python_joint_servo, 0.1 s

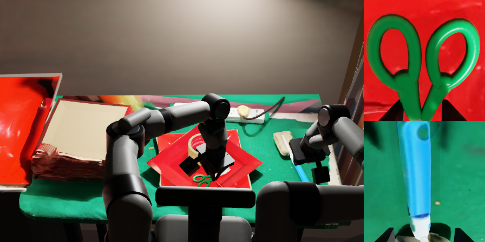R joints -53 68 -44 -103 -87 -68 -16, 451 -295 60, 27 6 -96, -26 97 -1, 37. L joints -77 7 -72 -72 -82 -82 -19, 410 -34 34, -1 4 -100, 81 59 1, 23. Camera -596 20 1227, 72 3 -70, 3 -100 0
right.servo_j([-0.921, 1.193, -0.767, -1.801, -1.515, -1.184, -0.276])
right.gripper.move(0.037)
left.servo_j([-1.346, 0.118, -1.257, -1.264, -1.424, -1.424, -0.335])
left.gripper.move(0.023)

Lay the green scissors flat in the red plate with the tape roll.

right.gripper.move(0.039)
left.servo_j([-1.336, 0.111, -1.252, -1.267, -1.449, -1.421, -0.322])
left.gripper.move(0.038)
